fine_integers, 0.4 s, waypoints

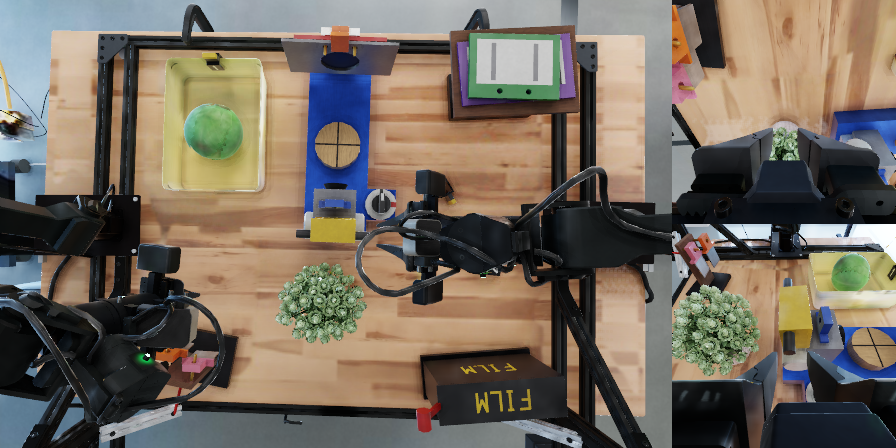R -13 -70 186, 2 77 -64, 100 -2 1, 24. L -120 219 193, -1 -31 -95, 100 -9 2, 19. Camera -14 -5 737, 3 2 -100, 2 -100 -2
-1251,-6969,18590,-17177,-16937,-8112,2417,-12049,21918,19321,21460,19530,-3173,1880

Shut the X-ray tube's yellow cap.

-1259,-6491,18234,-17183,-16963,-8104,2450,-21314,31086,16892,22248,18835,-3193,1776
